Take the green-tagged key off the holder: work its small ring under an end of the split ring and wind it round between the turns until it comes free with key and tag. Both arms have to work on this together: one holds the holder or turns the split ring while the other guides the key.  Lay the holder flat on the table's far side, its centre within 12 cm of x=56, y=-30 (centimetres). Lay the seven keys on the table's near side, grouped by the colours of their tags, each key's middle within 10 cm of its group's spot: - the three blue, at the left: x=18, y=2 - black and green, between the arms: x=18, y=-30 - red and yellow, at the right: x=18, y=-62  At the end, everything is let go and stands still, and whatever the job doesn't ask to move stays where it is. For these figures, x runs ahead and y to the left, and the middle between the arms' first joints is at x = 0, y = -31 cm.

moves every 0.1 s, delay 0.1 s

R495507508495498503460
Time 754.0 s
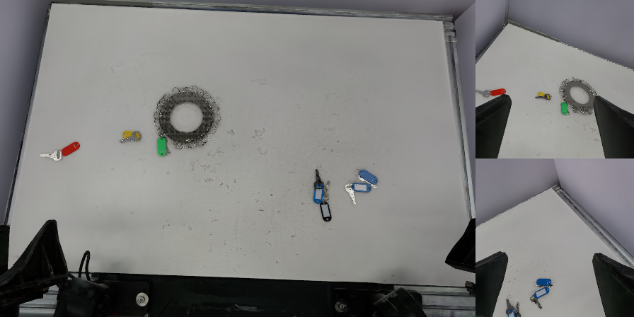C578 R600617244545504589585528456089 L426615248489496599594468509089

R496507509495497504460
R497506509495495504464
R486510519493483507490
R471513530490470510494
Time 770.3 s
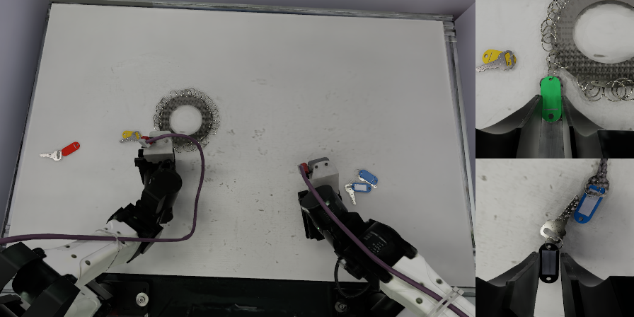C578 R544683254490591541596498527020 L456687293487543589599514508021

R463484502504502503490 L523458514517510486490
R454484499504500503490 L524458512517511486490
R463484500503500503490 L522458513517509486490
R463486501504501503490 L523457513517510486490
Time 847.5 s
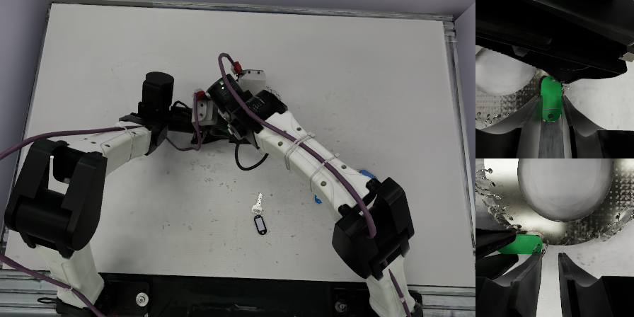C578 R509686303503594535600499496016 L501684305597525496497496400021

R498499496 L500499502
R499499496 L500499502
R499498499
R500493511504502503500
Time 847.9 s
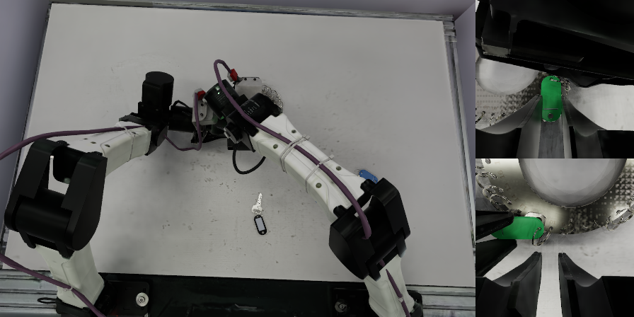C578 R507688297503596528600497499016 L501684306597526498499498400021

R502491515506502502500 L501499498
R502492515506502502500 L501499498
R501492514506502502500 L501499498
R501492512505502502500 L500499498
R501492510505502501500
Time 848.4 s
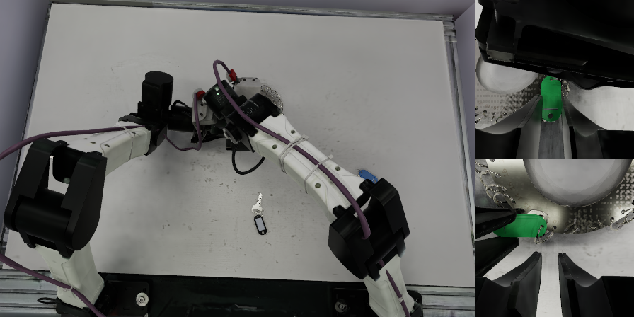C578 R507688299502595530600498498016 L501684307597526498499498400021

R501493507504501501500 L500499498
R500493504 L501499498
R500494502 L501499498
R499493500 L501499498
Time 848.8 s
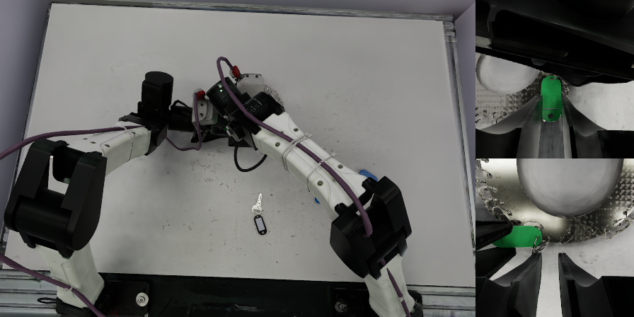C578 R508688301503595532600498497016 L501684307597526498499498400021

R499494500
R500497499
hold
R500502498
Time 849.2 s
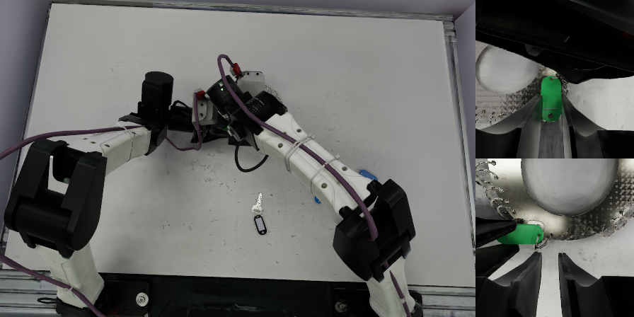C578 R508686301502594534600500497016 L501684306597526498498498400021

R500502499
R499502499
hold
hold
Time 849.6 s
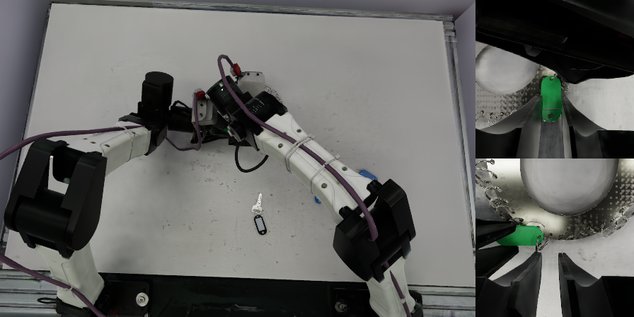C578 R508686301502594534600499497016 L501684306597525497498498400021

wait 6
R500501496503500500500
R499501494507500500500
R499501491513500500524
R495495494519500501524
R492493501524500503517
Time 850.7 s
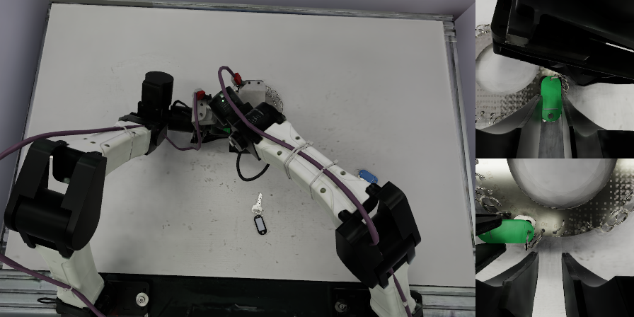C578 R510690296505593538600496498039 L501684306597525497498497400021

R490495507525501504500
R492497512521502504500
R493496517519503504500
R493494518519502504500
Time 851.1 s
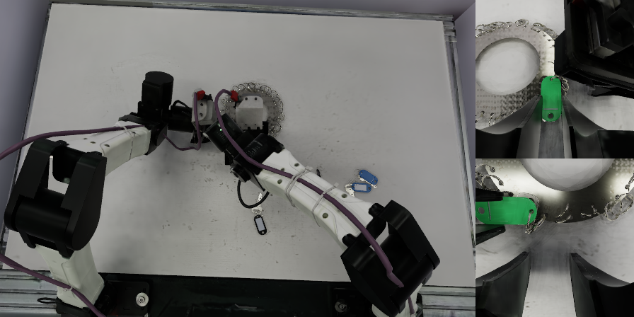C578 R509691295504585552600496499040 L501684306597525497498497400021

R494493517515502504500
R495493515511501503500
R496493514508501502500
R498495512505501501500
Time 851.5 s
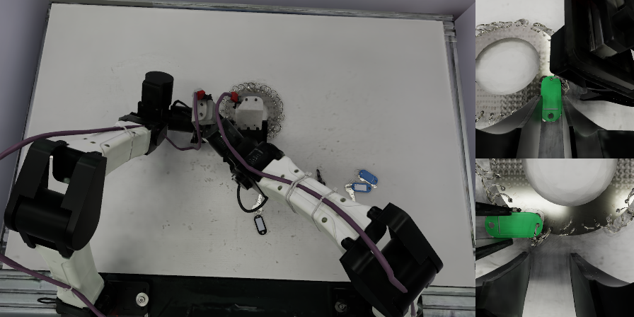C578 R508691298502580560600499497040 L501684306597525497498497400021

R500496510504501500500
R500497508503500500500
R500497508503500500500
R500497508503500500500
R500497508503500500500
R500497508503500500500
R500498507
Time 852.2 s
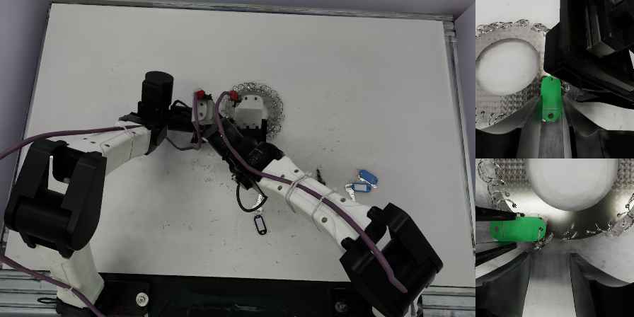C578 R507690299502579561600500497040 L501684306597525497498497400021

R500498506
R500499504
R500500502
hold
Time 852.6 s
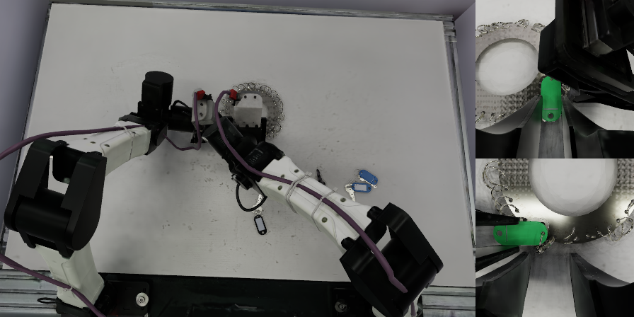C578 R507690300502578563600499498040 L501684306597525497498498400021

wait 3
R501501502
R502501503
R502502504
R501502503
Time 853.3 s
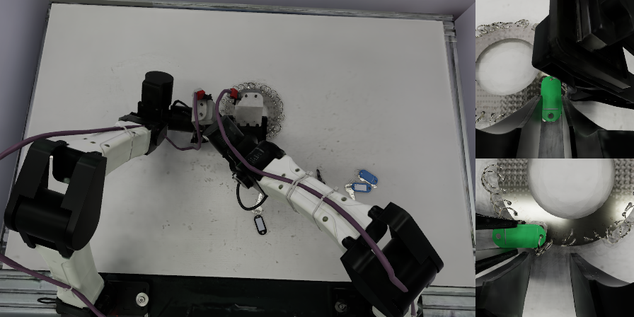C578 R508689301502577563600499497040 L501684306597525497498498400021

R499502502
R499503500
R499503499
R499504498
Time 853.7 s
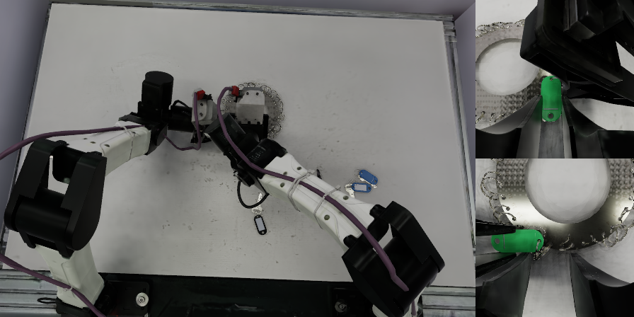C578 R508689302502577564600500497040 L501684306597525497498498400021

R499504498
R499504498499500500494
R499504499499500500494
R499503499499500500495
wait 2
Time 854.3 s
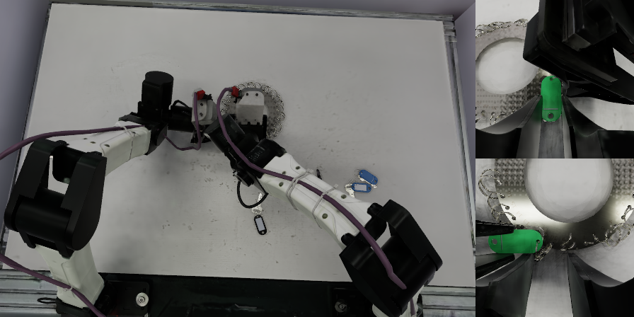C578 R508690302503577563600499497035 L501684306597525497498498400021

hold
R500499500500500500493
R500500499500500500493
R500500499500500500495
hold
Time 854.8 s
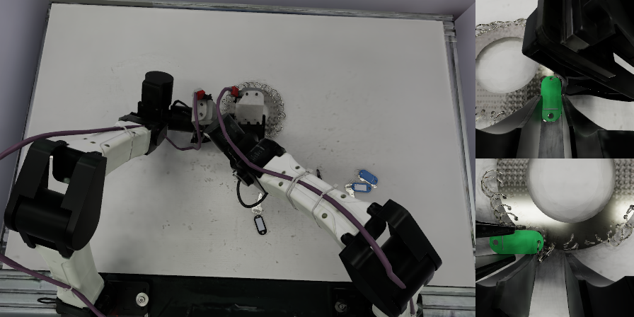C578 R508690302503577563600499497028 L501684306597525497498498400021

hold
hold
R501500499500500500493
R501500500500500500493
R501500499500500500495
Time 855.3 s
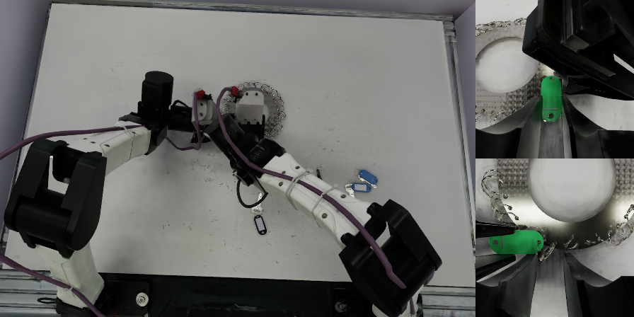C578 R508690302503577563600499497022 L501684306597525497498498400021

hold
hold
hold
R501500500500500500493
R501500499500500500494
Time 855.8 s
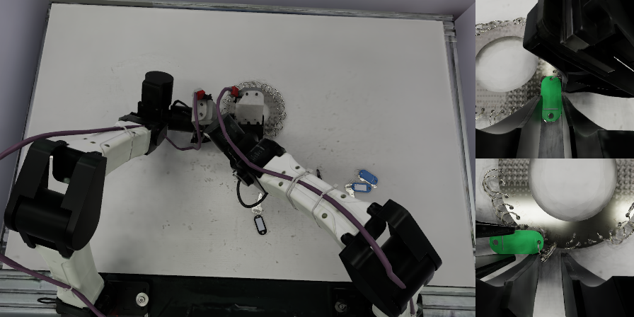C578 R508690302503577563600499497020 L501684306597525497498498400021

R500500499500500500495
hold
hold
hold
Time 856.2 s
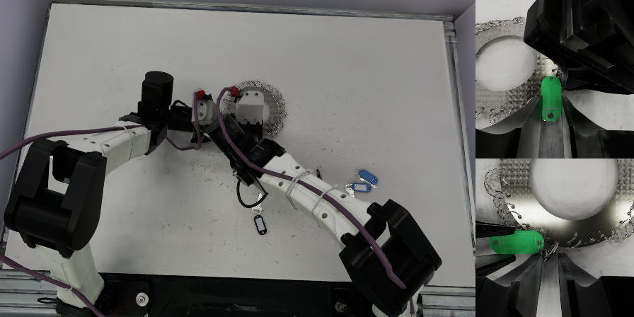C578 R508690302503577563600499497016 L501684306597525497498498400021

R501500500500500500494
R501500500500500500494
hold
hold
hold
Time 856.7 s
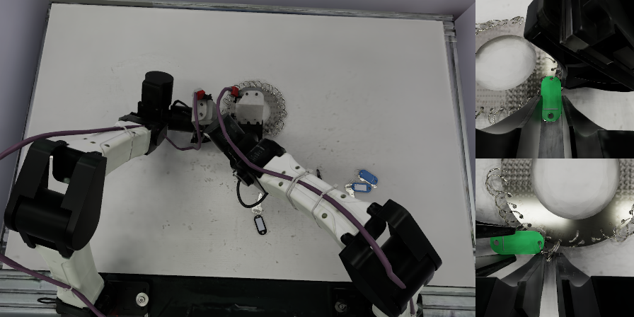C578 R508690302503577564600499497011 L501684306597525497498498400021

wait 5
R500499499500500500489
R500499499500500500489
R500499499500500500491
R501499500500500500492
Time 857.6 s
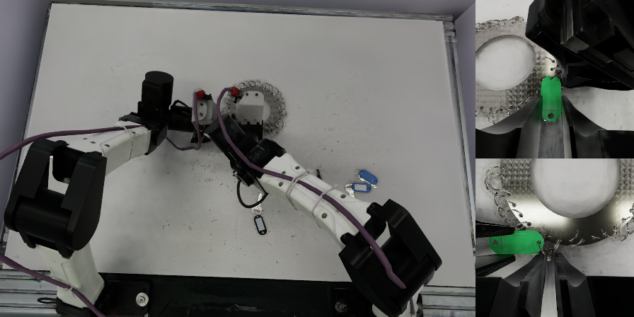C578 R508690302502577564600499497008 L501684306597525497498498400021

R501499500500500500492
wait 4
R500499499500498500492
R501499499501497500492
R501499499503493499492 L501499501
R500499499505489498492 L502498502
R500498500508484498492 L504498503
R500497501511481498492 L504497505
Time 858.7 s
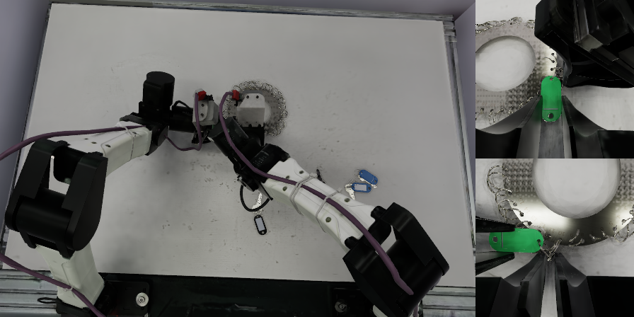C578 R509690301499575566600499502008 L502684306597525496497498400021

R499497502513479498492 L504497507
R497496503515478498492 L503498509
R496497504516479499492 L501501510
R496496506518480500492 L500504509
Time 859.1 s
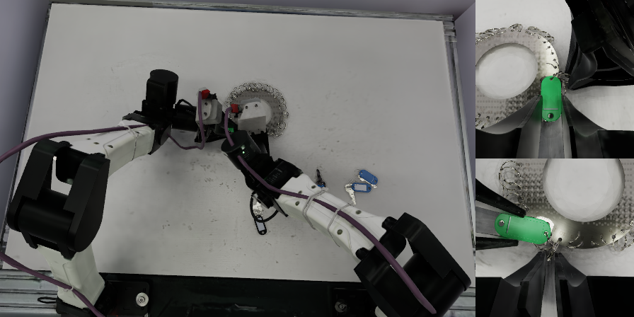C578 R510690300486566574598496522008 L504682306597524495495498400021

R496496506518481501492 L499505510
R496496506519482501492 L499507511
R495496506519484502492 L498506512
R495495506520486503492 L498507512
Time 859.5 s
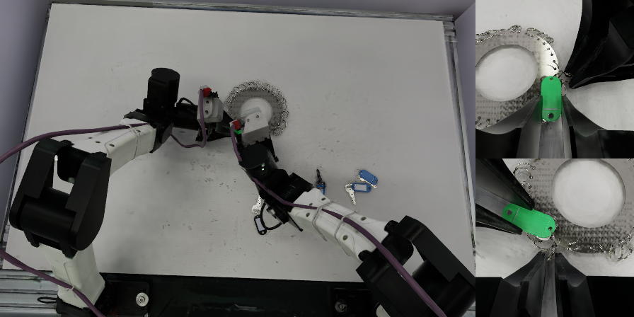C578 R511690301475554580594493534008 L504682306597524494495497400021

R494495506520488503492 L497506512
R494496507521490504492 L496507512
R493498507519492504492 L496508511501497501490
R494500507518494504492 L495510510500497502490
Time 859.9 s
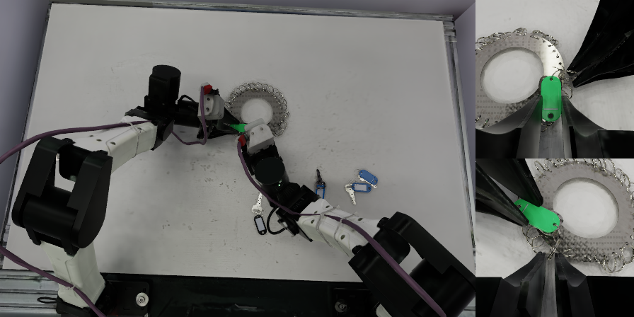C578 R512688301466539586590488542008 L505682308597524494495498400021

R494500506514495503492 L494511509500497502490
R494498506512496504492 L495510509500497502490
R494498505508497503492 L494510508500497502490
R494499504506498502492 L494511507499497502490
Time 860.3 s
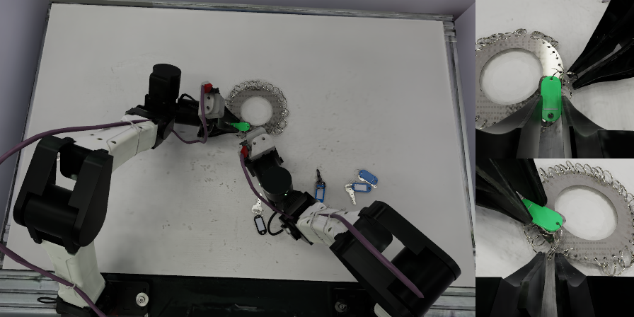C578 R512688302462527588589484543008 L505682309597524495495499400021

R494500503504498502492 L494511506499498502490
R495501503503498502492 L495512505499498502490
R496502502 L496511504
R496502501 L496508501
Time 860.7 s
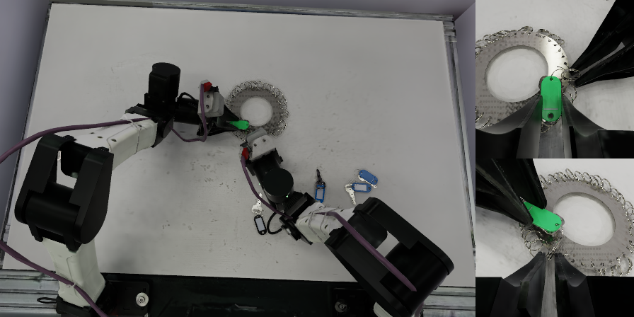C578 R511688303461524589589484543008 L504683310597524496496498400021

R497502500 L498503501
R498501501
R499501501
hold
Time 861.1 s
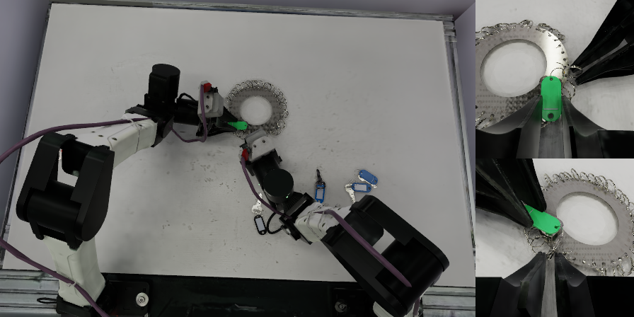C578 R510688303460523589588484544008 L504685310597525496497498400021

hold
hold
hold
hold
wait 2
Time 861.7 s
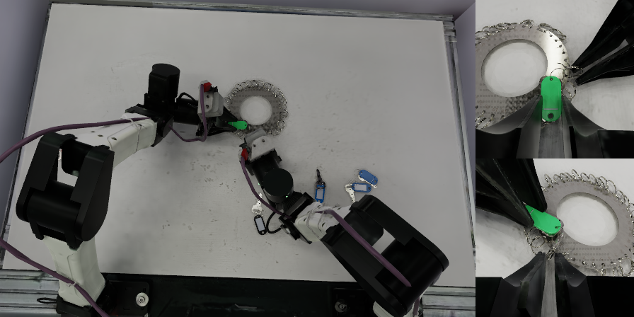C578 R510688303460523589588484544008 L504684310597525496497498400021

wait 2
L501500497
L501499495
L501499495
L501499494
R500500499500501499514 L501499494
R500500499 L501499493
L501499492
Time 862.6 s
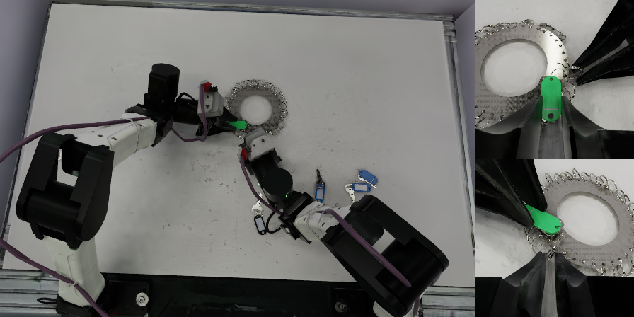C578 R510689303460524588588484544014 L503685311597526497497498400021

R501498501501501501491 L501499490
R501497502499502501489 L501499489
R501497502497503500492 L501499488
R501497501493505500500 L502497488
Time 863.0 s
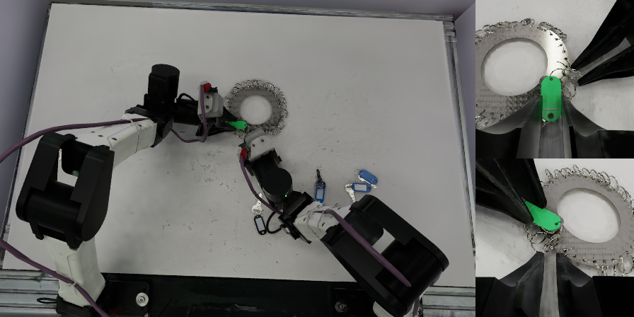C578 R510690303461526588588483544011 L503685310597526497498498400021

R501497500488507500500 L502496489
R502497498482510500500 L502495489
R502498497478512499500 L503494489
R502499496476513499500 L503494489
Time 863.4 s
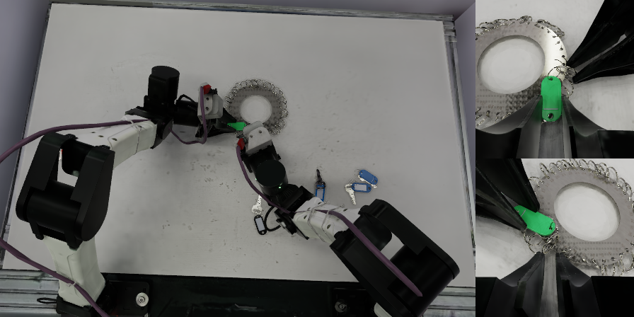C578 R510689305467537587591488539011 L503686310597526497498498400021

R503501494474514498500 L503494490
R505505491473515497500 L502494489
R507506490472515497500 L502494491
R509506489472515497500 L501495493
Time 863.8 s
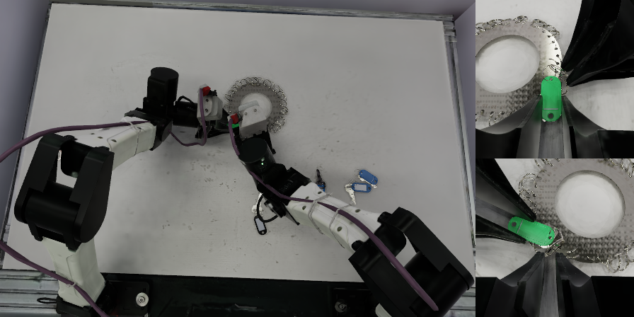C578 R509688306477556580595495531011 L503685309597526498498499400021

R511507489472516496500 L502496496
R512512487471515496500 L502497497
R512518485469515495500 L502497497
R513523482470513495500 L502497498
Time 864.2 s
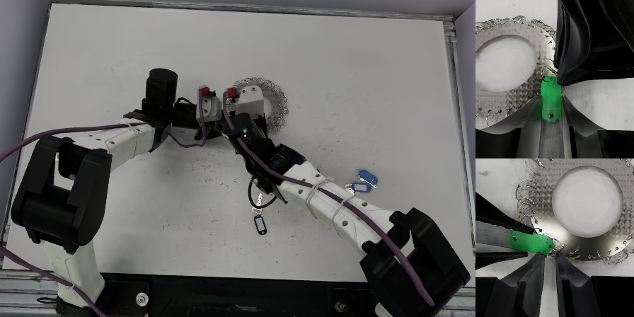C578 R508684307486569571598499520011 L503685308597526498499498400021

R512522480471512495500 L502497499
R512520479476510495500 L502498498
R511518480480508496500 L502498499
R511517481485505496500 L502498499
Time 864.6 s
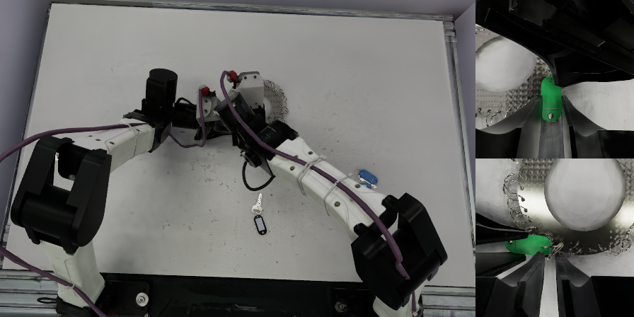C578 R508686307493582557599501510011 L503685308597526498499498400021

R510515484489504497500 L501498499
R508513487492503498500
R505510491494502499500
R503508493495502500500
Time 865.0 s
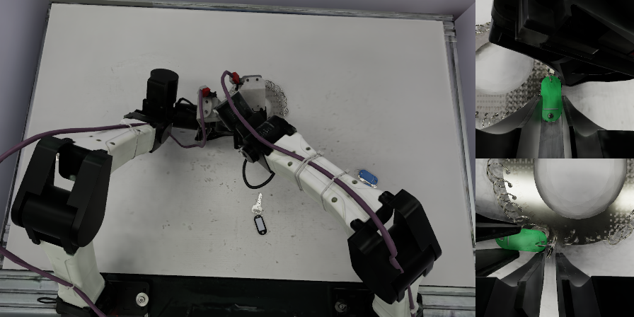C578 R510688304497586550600499507011 L503684308597525497497498400021

R503507495496501500500
R502504497 L499500502
L499500502
hold
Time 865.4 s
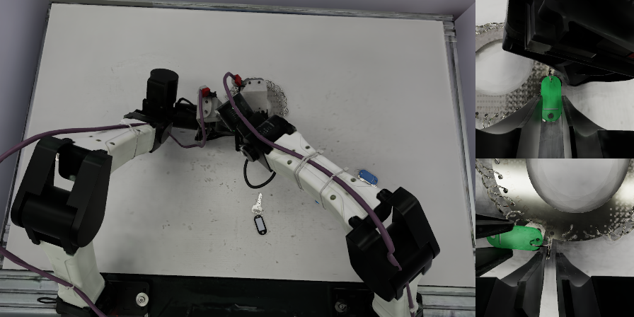C578 R511690302498588547600500506011 L503684307597525497497498400021

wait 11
L500500502
L500500503
R499499501499500500500 L500499504
R499499502498500499500 L501499505
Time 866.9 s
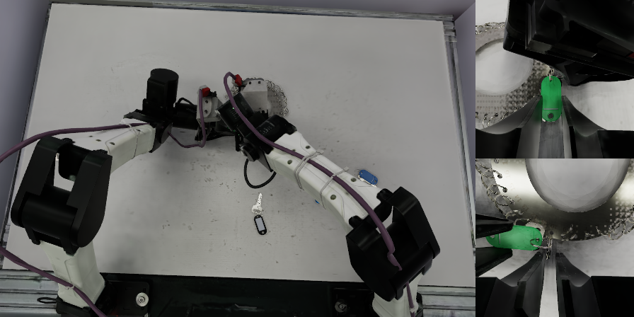C578 R511690302497588547600500506011 L503684308597525497497497400021

R499498502495500499500 L501500504
R500501502492500499500 L501502503
R503505499488500498500 L500504502
R504508496485500497500 L500504501
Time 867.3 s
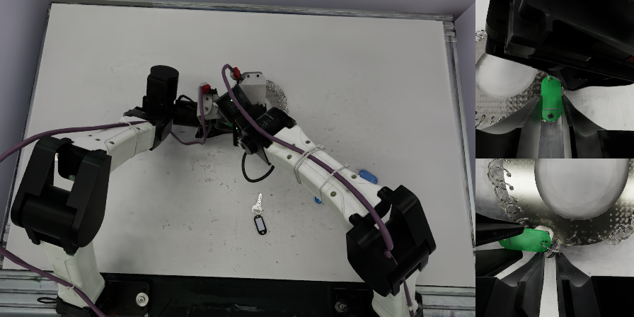C578 R509688305496589546600501506011 L504683309597525497497499400021

R505508494485499496500 L499505500
R505508494487499497500 L500505499
R505508493491499497500 L500505498
R505508493493499498500 L500505498
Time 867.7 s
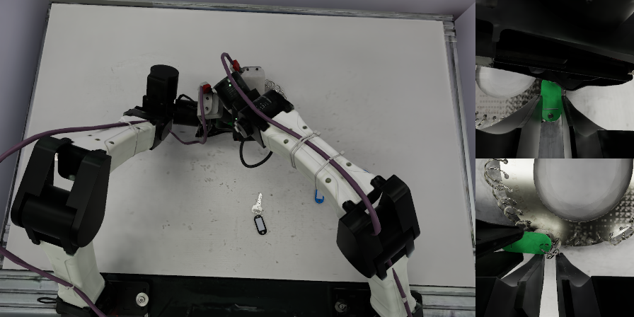C578 R509687305497594535600501505011 L504683309597525498498499400021

R505508494495499497500 L500505499
R504507495496499498500 L500504499
R503506495497499498500 L500504499
R502505495497499498500 L500504499
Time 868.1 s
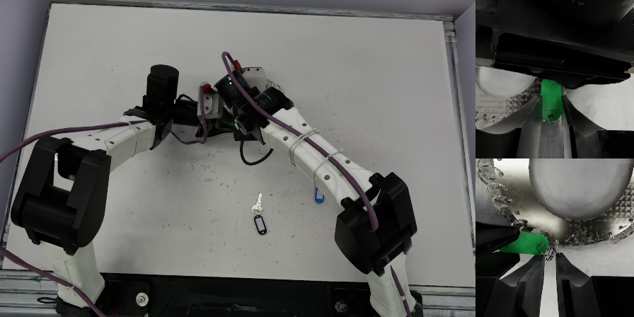C578 R510689305498594533600500505011 L504683309597525497498499400021

R502504497 L500504498
R501503498 L500504499
L500504499
L500503499
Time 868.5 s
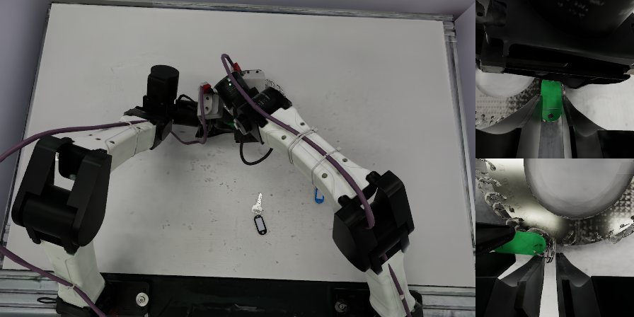C578 R511690304499595530600499506011 L504684309597525497497498400021

R499498501
R499498501
R499498501
hold
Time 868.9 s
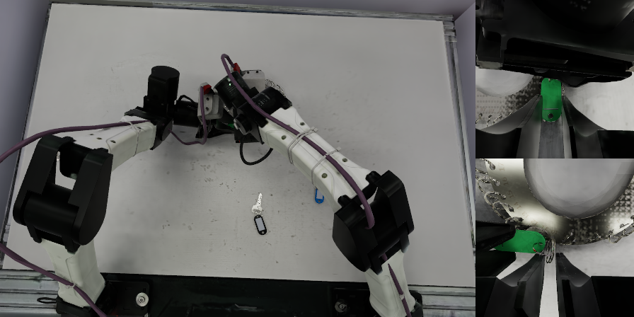C578 R511690304499595531600499506011 L504684309597525497497498400021

hold
hold
hold
hold
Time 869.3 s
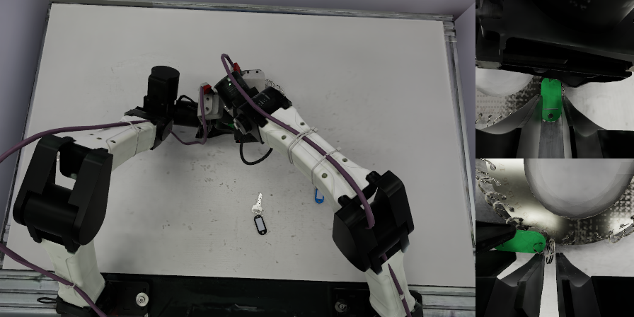C578 R511690304499595531600499506011 L504684309597525497497498400021

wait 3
R500499501501500501489
R500499501501500501489
R499499501501500501493
R499499501501500501493
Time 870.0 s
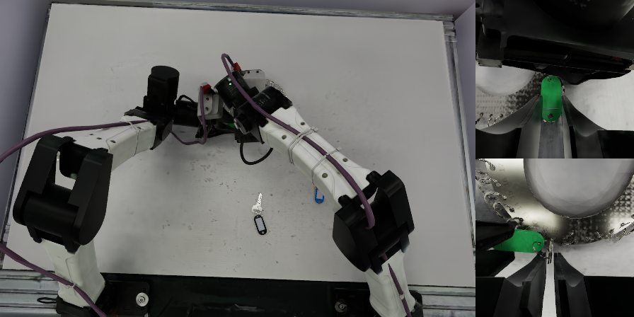C578 R511690304500595530600499506007 L504684309597525497497498400021

R499499501501500501493
hold
hold
hold
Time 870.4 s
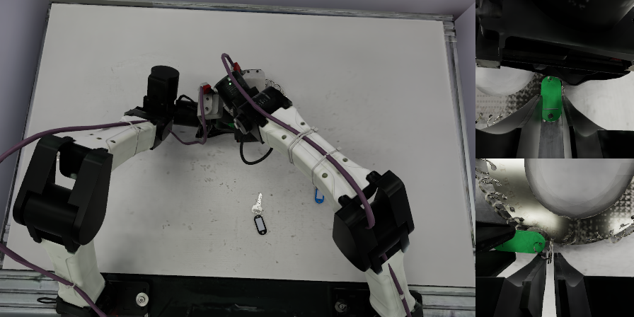C578 R511690304499595531600499506007 L504684309597525497497498400021

hold
hold
R501498499
R500497500
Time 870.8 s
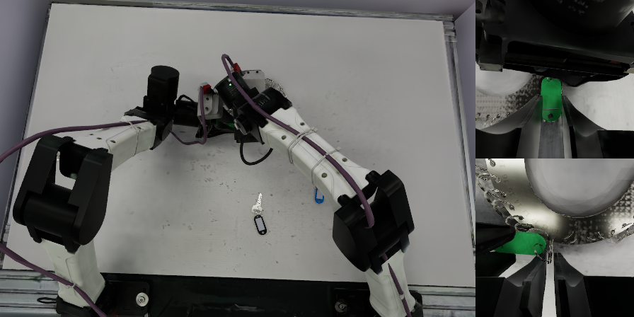C578 R511690304499595531600499506007 L504684309597525497497498400021

R500497500
R500496500
R500496500
R500497500
R500497500
